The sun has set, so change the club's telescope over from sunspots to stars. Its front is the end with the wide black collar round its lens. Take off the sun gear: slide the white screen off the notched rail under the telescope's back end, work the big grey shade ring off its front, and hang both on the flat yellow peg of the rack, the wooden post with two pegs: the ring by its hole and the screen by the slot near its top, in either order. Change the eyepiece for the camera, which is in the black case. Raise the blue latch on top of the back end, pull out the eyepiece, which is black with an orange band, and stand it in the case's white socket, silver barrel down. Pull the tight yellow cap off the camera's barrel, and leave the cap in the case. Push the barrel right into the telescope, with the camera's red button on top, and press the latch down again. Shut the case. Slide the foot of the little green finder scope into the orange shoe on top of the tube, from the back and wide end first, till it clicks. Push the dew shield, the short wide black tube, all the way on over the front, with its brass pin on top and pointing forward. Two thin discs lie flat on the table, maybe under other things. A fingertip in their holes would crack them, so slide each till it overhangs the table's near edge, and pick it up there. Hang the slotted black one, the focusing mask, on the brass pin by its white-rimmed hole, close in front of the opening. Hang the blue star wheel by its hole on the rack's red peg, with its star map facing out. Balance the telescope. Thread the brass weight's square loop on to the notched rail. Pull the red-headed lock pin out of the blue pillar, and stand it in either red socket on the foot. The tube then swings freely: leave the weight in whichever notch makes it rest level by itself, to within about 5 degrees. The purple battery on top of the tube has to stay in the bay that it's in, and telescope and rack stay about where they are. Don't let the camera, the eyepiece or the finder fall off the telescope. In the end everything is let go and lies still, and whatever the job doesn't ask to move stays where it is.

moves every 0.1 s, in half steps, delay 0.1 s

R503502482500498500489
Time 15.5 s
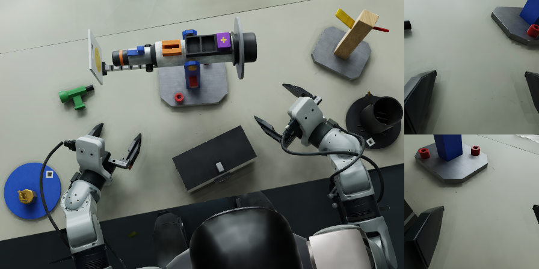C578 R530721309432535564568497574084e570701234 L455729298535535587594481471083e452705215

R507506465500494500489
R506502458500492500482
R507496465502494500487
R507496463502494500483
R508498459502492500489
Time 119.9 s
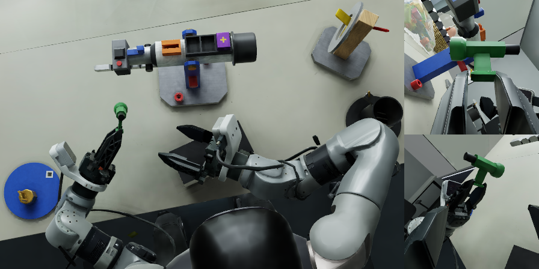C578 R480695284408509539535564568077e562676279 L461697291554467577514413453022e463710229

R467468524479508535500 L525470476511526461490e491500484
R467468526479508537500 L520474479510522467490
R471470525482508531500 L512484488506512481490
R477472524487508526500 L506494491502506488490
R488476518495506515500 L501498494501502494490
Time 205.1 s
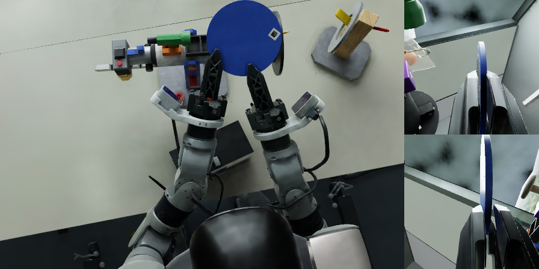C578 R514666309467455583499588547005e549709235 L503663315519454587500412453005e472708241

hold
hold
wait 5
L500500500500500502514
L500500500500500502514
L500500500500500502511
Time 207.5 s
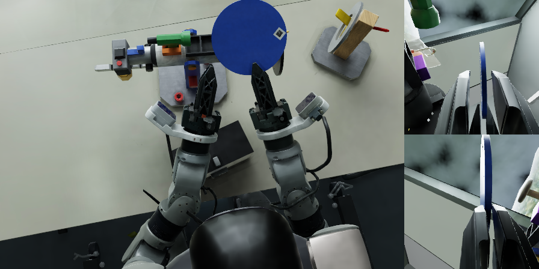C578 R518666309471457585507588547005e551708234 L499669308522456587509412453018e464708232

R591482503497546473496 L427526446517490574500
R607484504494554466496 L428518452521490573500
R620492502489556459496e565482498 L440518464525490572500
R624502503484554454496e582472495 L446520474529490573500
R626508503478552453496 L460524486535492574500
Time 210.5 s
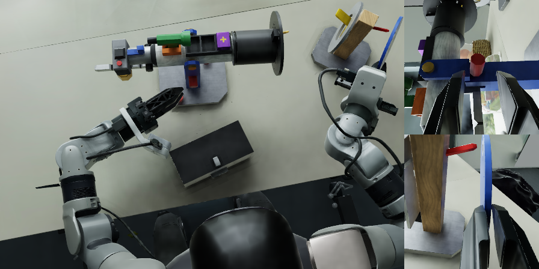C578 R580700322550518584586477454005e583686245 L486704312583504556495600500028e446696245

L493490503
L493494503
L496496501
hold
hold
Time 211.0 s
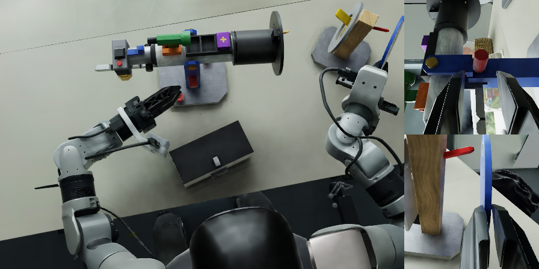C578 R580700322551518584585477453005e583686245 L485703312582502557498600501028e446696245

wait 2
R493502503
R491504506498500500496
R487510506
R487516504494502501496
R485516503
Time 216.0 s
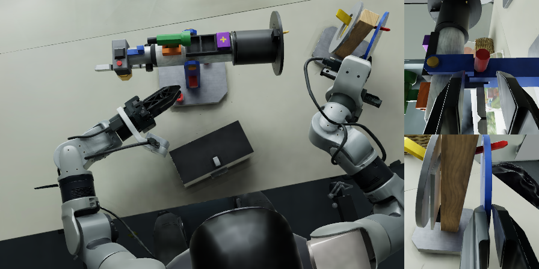C578 R574702326552523582585478452005e578690252 L485702312582502557498600501028e446696245

hold
R500500500500500500514
R500500500500500500510
R500500500500500500506
hold
hold
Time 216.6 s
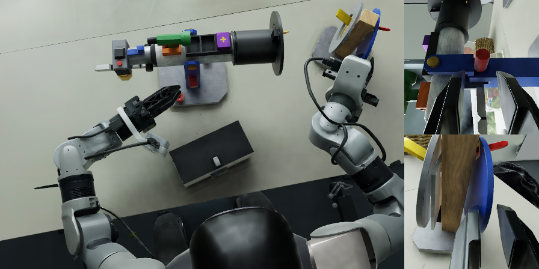C578 R574702326552523582585479452015e578690252 L485702312582502557498600501028e446696245

hold
hold
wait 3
R489496484 L515500509
R478492465 L529500520
R470490454 L538504523
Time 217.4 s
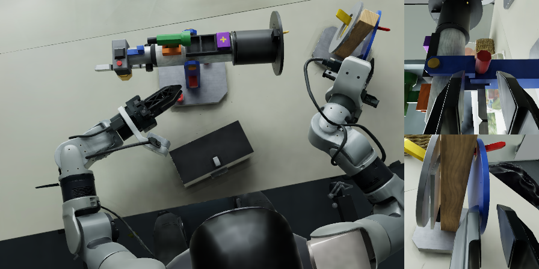C578 R573701324553522582585479451015e578690251 L487702313583501556498600502028e447696246

R472492456 L534508523
R476494465 L527508517
R483498470 L516506511
R489500473e496514479 L507504503
R492502476e494516479 L504504501
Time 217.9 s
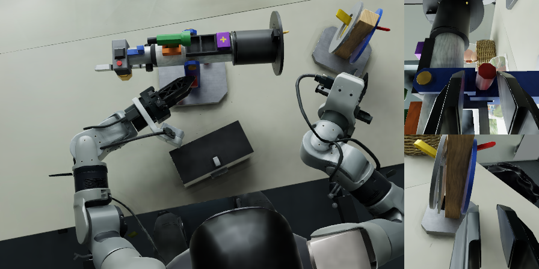C578 R569700316552523582585479452015e579691248 L492702317583501556498600501028e450697249

R498494479 L504502499
R499492484 L504502499
R497496483 L504502499
R497496481e493512482
R497498485e489516484
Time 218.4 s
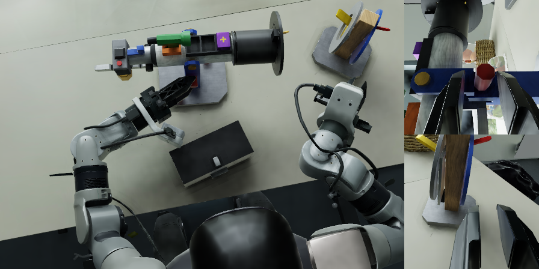C578 R568699312552523582585479452015e578693245 L492703317583501556498600501028e450697249

R498498491
R498498498
hold
hold
L500500500500500500495
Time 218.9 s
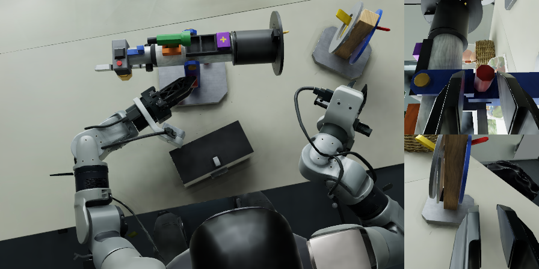C578 R568699311552522582585479452015e577694243 L492703317583501556498600501028e450697249

L500500500500500500495
L500500500500500500495
L500500500500500500495
L500500500500500500495
L500500500500500500495
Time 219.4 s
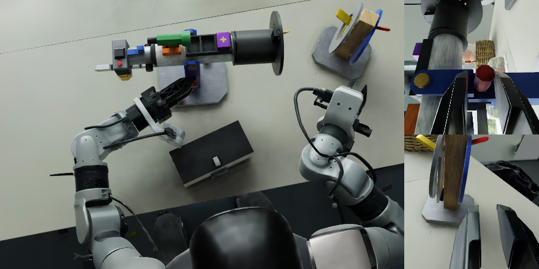C578 R568699311552522582585479452015e577694243 L492703317583501556498600501020e450697249

L500500500500500500495
L500500500500500500495
L500498500500500500495
L500498500500500500495
L500498500500500500495
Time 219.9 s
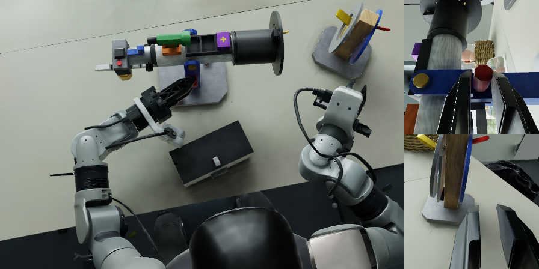C578 R568699311552522582585479452015e577694243 L492703317583502556497600501016e450697249

L499498496500500500508
L499498494
L499498486
L502498478
L503498472
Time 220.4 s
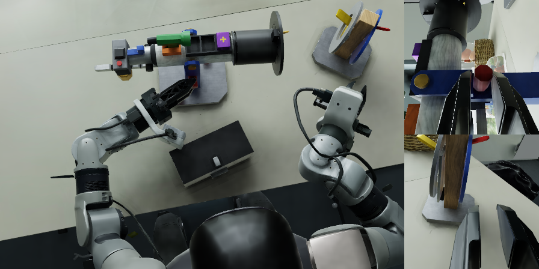C578 R568699311552522582585479452015e577694243 L492703315582502557497600501016e450698248

L502498478
L499496482502500500500
L498494489
L498494489
L496496489
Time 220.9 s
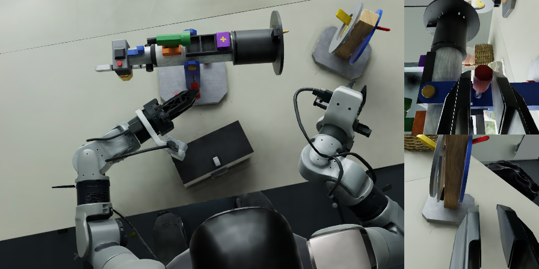C578 R568699311552522582585479452015e577694243 L494703310583502555497600501016e450700243

L496498487
L497496485
L496496491
L496496497
L496498501
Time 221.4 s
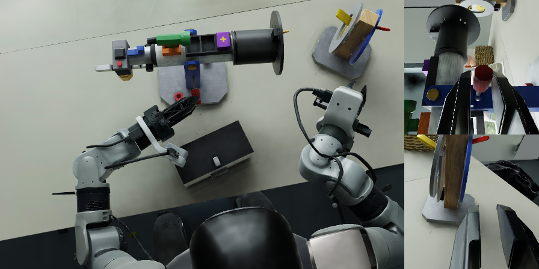C578 R568699311552522582585479452015e577694243 L494703308583502555497600501016e449701240

L496498501
L496498501
L496498501
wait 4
L491500484493498503500
L484498468485496503500
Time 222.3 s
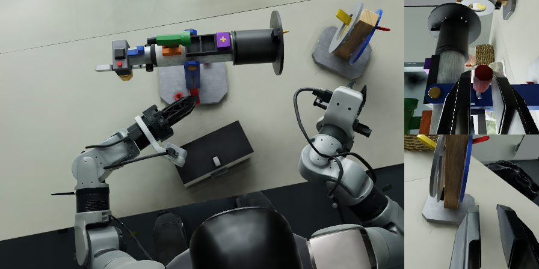C578 R568699311552522582585479452015e577694243 L493703307582503556496600500016e448701238

L475490469473492501500
L473482481464488497500
L473482493449482489500
L478486500441478481500
L485496505436476474500
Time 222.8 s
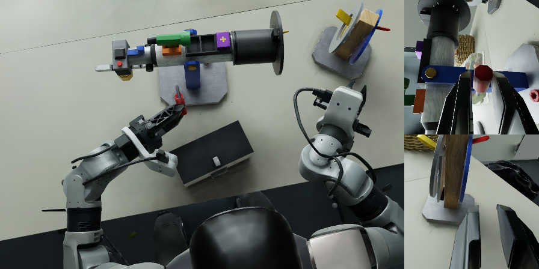C578 R568699311552522582585479452015e577694243 L486702303576520562501595469016e445701232

L488504510434474469500
L489514514435472468500
L489520516435470466500
L491524517438468462500
L490524519440468462500
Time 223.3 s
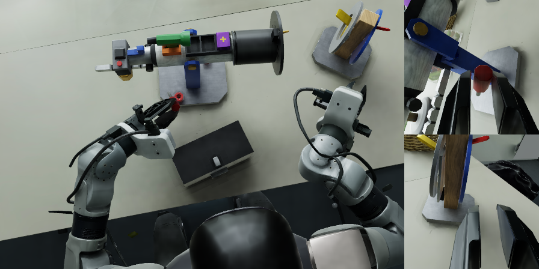C578 R568699311552522582585479452015e577694243 L483704305568532566533566433016e446701231

L492524521442468463500
L493526525442466463500
L496528530444464461500
L497530536446462463500
L499526536456468472500
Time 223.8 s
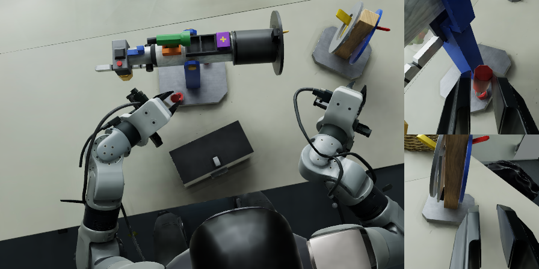C578 R568699311552522582585479452015e577694243 L484708310563540566565520427016e450703237

L498526532465474481500
L500522524476482487500
L500518520481486490500
L500510512491492496500
L497506507496496499500
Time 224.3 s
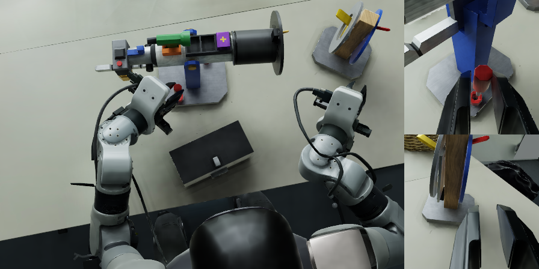C578 R568699311552522582585479452015e577694243 L485711314560545566575499434016e454703244

L497502504
L497500504
L499498504
L499500504
hold
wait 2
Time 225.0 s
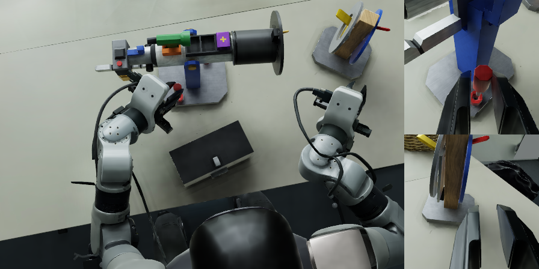C578 R568699311552522582585479452015e577694243 L485712315559546566576498435016e455703244

hold
hold
hold
L500506502
L500510502
L500516502500498502500
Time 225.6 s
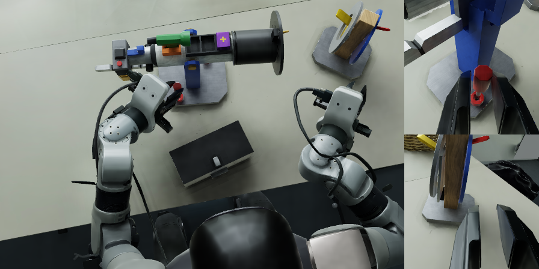C578 R568699311552522582585479452015e577694243 L485712315559546567575498434016e455703244

L500514500
L498516500
L498516500
L500520498
L500516498
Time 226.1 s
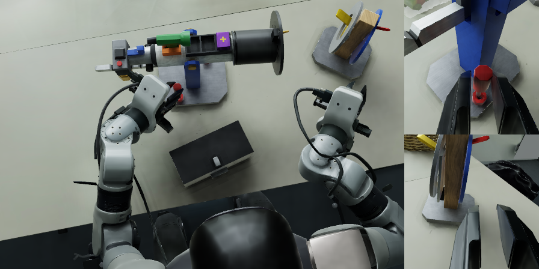C578 R568699311552522582585479452015e577694243 L485715316558546567576499435016e455703243

L500516498
L500516498
L500520498
L500514498
L500510498
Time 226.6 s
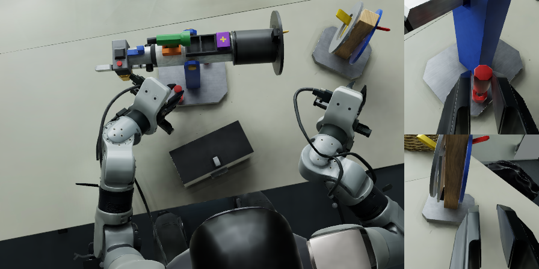C578 R568699311552522582585479452015e577694243 L485718316558546567576499435016e456704242

L498504498
L500504498
hold
L500504498
hold
hold
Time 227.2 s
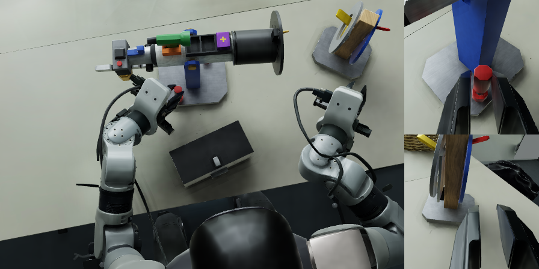C578 R568699311552522582585479452015e577694243 L485719315558546567576499435016e456704242

hold
hold
L500500500500500500514
L500500500500500500514
L500500500500500500509
hold
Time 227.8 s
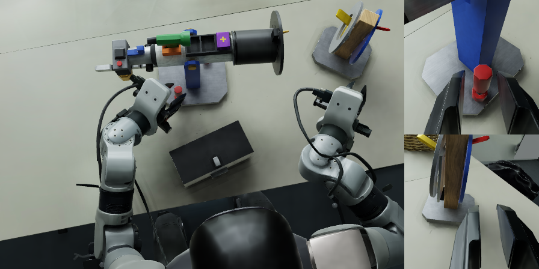C578 R568699311552522582585479452015e577694243 L485719315558546567576499435029e456704242

hold
hold
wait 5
R500500500498500500511 L483488481
R500500500500500500511 L467474461
R500500500500500500518 L453462448502496498500
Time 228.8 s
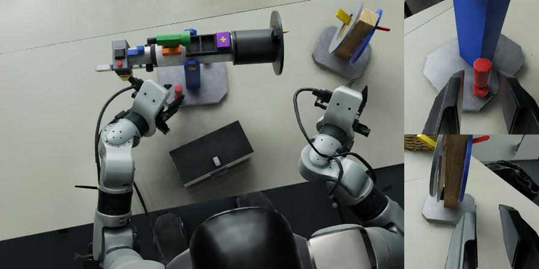C578 R568699311552523582585478452022e577695243 L483719314557548567577499436029e455704240

R502498500500500500513 L451458446505492495500
R502498500500500500506e487514494 L459466458505490495500
R502498500500500500512e485516493 L457466459509486496515
R504496501500500498512 L450468454509484498515
R502496500501500496506 L451472456509484498508
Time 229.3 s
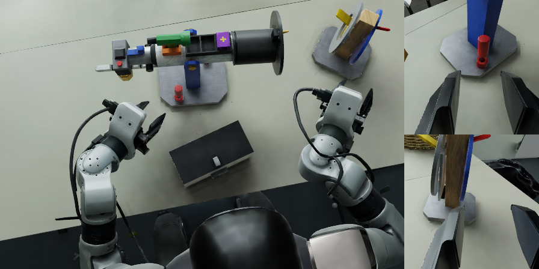C578 R568699311552523583585478453048e575696242 L472713302551544573582499443042e451705228

R500500500500500500512 L449468456511484498515
R500502500500500500512 L449470456509484498514
R498502500500500500507e483516493 L451470456509484498508
Re481518492 L468478474506490499500
L474484477506492499509
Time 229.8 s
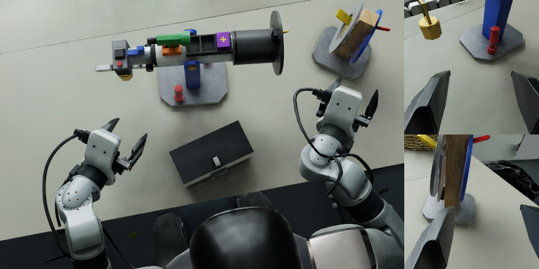C578 R568699311552523582585479452060e574697242 L462708293543539581588500453057e451705218

L478486478504492499509
L476488475504492499505
L481488480504494499500
L485492485
Re485512495 L488492488502496500505
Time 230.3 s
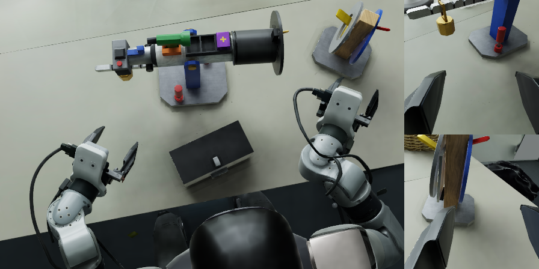C578 R568699311552522583585478452060e573698242 L458705289539536584590501457065e452705213

Re485514495 L488494486500496500505
L486496485500496498500
L486498485500496498500
L488498486
L492498490
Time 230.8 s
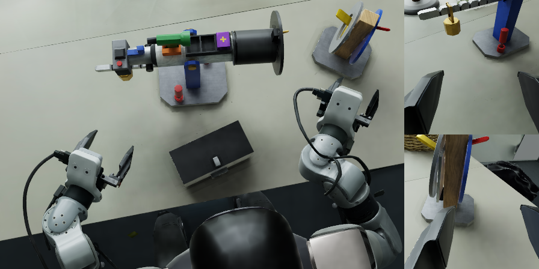C578 R568699311552522582585478452060e572700241 L455704287537535586592501460069e452704212

L497498493
L499500496
L499502496
L499502496
L499502496
hold
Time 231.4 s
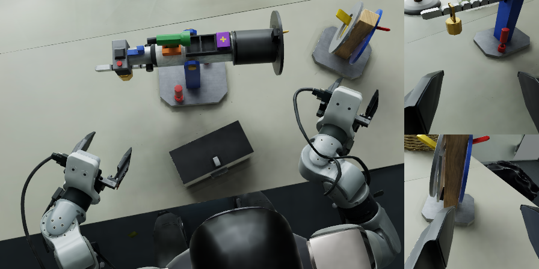C578 R568699311552522583585478452060e571700241 L455704287537535586592501460069e452704211

hold
hold
hold
hold
hold
